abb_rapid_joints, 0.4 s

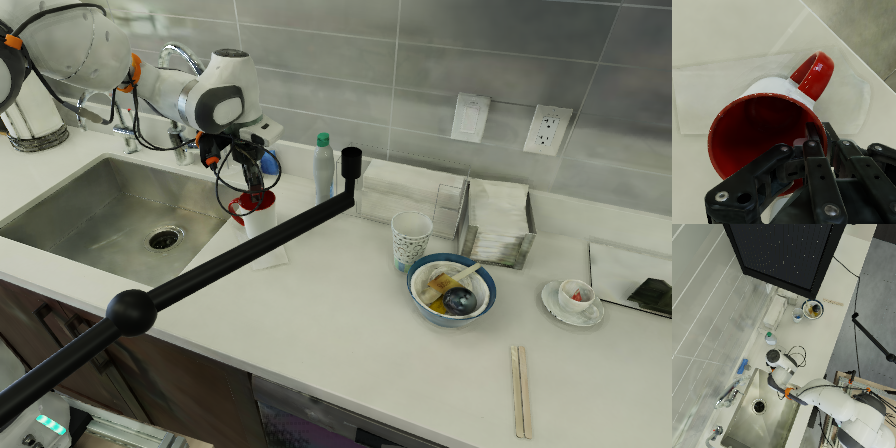R joints -16 18 -2 -112 1 131 36, 582 -188 91, 0 0 -100, 81 59 0, 6. Camera -161 -637 722, 72 23 -65, 30 -95 -1
MoveAbsJ [-16.3,18.1,-1.7,-112.5,0.6,131.2,36.0], vmax, fine, tool0;
g_MoveTo 6.2;

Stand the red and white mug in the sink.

MoveAbsJ [-16.3,17.4,-1.7,-112.8,0.6,130.7,35.6], vmax, fine, tool0;
g_MoveTo 0.0;
